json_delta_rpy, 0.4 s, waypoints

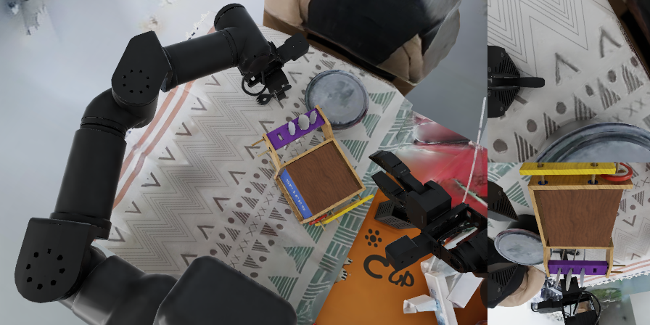R 452 -152 239, 40 65 -65, 34 55 76, 56. L 590 148 16, 19 -11 -98, -51 -86 -1, 12. Camera 164 18 1035, 19 11 -98, 49 -87 0

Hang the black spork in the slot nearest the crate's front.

{"right": {"position": {"x": -0.1, "y": 0.1, "z": 0.3}}, "left": {"position": {"x": -0.3, "y": -0.1, "z": 55.9}, "rotation": {"roll": -0.2, "pitch": -0.1, "yaw": 0.1}, "grip": 0.00}}
